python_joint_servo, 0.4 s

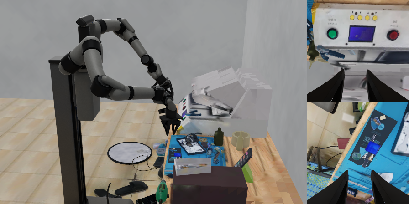R joints -39 48 -51 -103 -33 10 -79, 457 -160 142, -1 -1 -100, 86 51 -1, 33. L joints -79 65 -102 -109 -73 -3 -31, 434 239 220, 62 3 -79, -5 100 0, 32. Camera 562 -1744 889, -11 93 -34, 99 12 0
right.servo_j([-0.683, 0.832, -0.899, -1.805, -0.580, 0.174, -1.377])
right.gripper.move(0.033)
left.servo_j([-1.385, 1.127, -1.772, -1.903, -1.277, -0.057, -0.541])
left.gripper.move(0.032)

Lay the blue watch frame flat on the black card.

finish()
